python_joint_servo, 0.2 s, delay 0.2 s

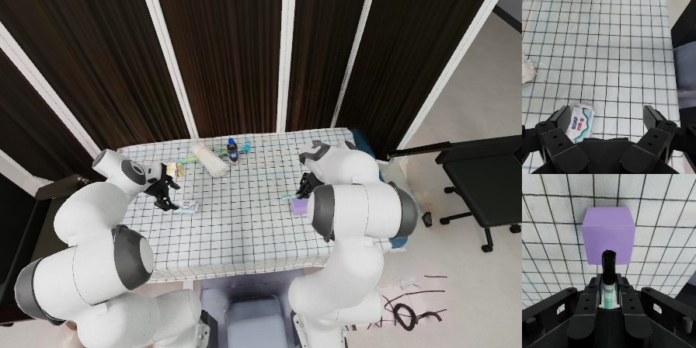R joints -12 6 1 -138 38 129 3, 464 -257 128, -1 49 -87, -100 -3 0, 15. L joints 13 -8 0 -140 -34 121 76, 448 249 223, 2 -49 -87, -100 -4 0, 85. Camera -135 -48 1167, 57 -4 -82, -10 -99 -2
right.servo_j([-0.215, 0.108, 0.014, -2.402, 0.671, 2.260, 0.058])
right.gripper.move(0.015)
left.servo_j([0.226, -0.141, -0.005, -2.436, -0.598, 2.105, 1.327])
left.gripper.move(0.085)

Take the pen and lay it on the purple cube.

right.servo_j([-0.239, 0.159, -0.005, -2.379, 0.667, 2.264, 0.005])
right.gripper.move(0.000)
left.servo_j([0.226, -0.141, -0.004, -2.438, -0.598, 2.105, 1.330])
